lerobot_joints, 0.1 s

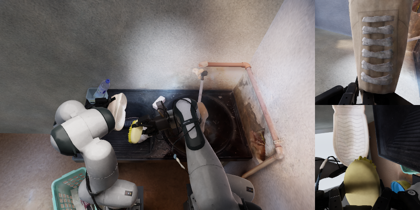R joints -16 -45 37 -158 98 93 -15, 273 131 261, -9 94 -34, -17 -35 -92, 64. L joints -10 20 50 -137 -92 51 -137, 468 259 253, 32 -88 34, -11 -40 -91, 11. Camera -132 36 1102, 55 -2 -84, -5 -100 -1
{"right_j1.pos": -15.6, "right_j2.pos": -45.4, "right_j3.pos": 37.2, "right_j4.pos": -158.2, "right_j5.pos": 97.7, "right_j6.pos": 93.0, "right_j7.pos": -15.5, "right_grip.pos": 72, "left_j1.pos": -9.9, "left_j2.pos": 19.7, "left_j3.pos": 50.1, "left_j4.pos": -136.8, "left_j5.pos": -92.3, "left_j6.pos": 50.6, "left_j7.pos": -136.6, "left_grip.pos": 12}

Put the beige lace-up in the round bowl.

{"right_j1.pos": -21.5, "right_j2.pos": -39.7, "right_j3.pos": 37.8, "right_j4.pos": -152.2, "right_j5.pos": 84.8, "right_j6.pos": 92.1, "right_j7.pos": -14.6, "right_grip.pos": 27, "left_j1.pos": -9.9, "left_j2.pos": 19.7, "left_j3.pos": 50.1, "left_j4.pos": -136.8, "left_j5.pos": -92.3, "left_j6.pos": 50.6, "left_j7.pos": -136.6, "left_grip.pos": 0}
